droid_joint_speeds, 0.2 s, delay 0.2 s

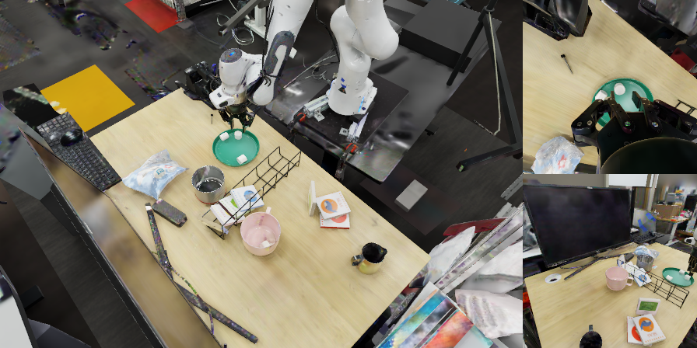R joints -8 18 -21 -144 18 159 -70, 387 -242 63, -2 0 -100, -40 91 1, 45. Camera 1074 466 1150, -44 -37 -82, -65 76 0

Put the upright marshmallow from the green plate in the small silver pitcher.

[-0.07, 0.11, 0.10, 0.03, 0.08, 0.09, -0.06, 0.50]
